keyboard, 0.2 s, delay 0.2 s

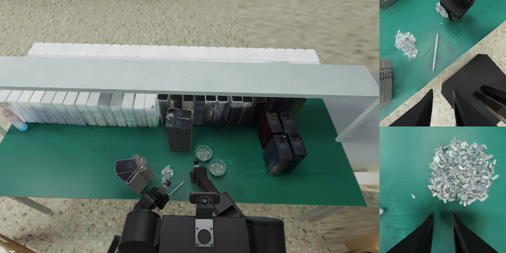R 64 1335 511, -3 99 10, 98 1 18, 25. L -119 1164 356, 32 86 39, 77 1 -64, 27. Camera 1356, 1 82 57, 100 -1 0

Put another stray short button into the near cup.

R> d1 f4 s3 k1
